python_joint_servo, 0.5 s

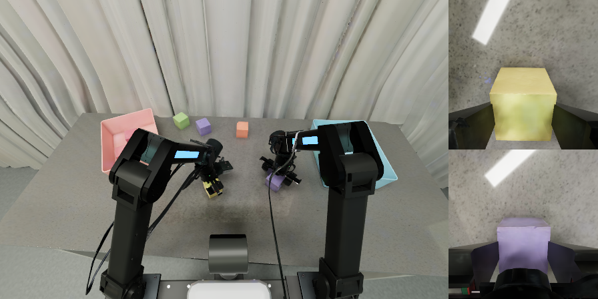R joints 8 128 77 -39 1 50, 376 -200 47, -2 0 -100, 68 73 -1, 54. L joints -26 129 77 -33 4 35, 356 66 48, 4 -8 -100, 88 48 -1, 52. Camera -1 2 759, 60 1 -80, -1 -100 -2
right.servo_j([0.133, 2.230, 1.338, -0.688, 0.009, 0.879])
right.gripper.move(0.054)
left.servo_j([-0.448, 2.250, 1.345, -0.584, 0.076, 0.616])
left.gripper.move(0.052)

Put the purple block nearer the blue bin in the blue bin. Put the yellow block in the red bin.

right.servo_j([0.134, 2.206, 1.347, -0.714, 0.010, 0.880])
right.gripper.move(0.013)
left.servo_j([-0.442, 2.220, 1.356, -0.625, 0.076, 0.621])
left.gripper.move(0.012)
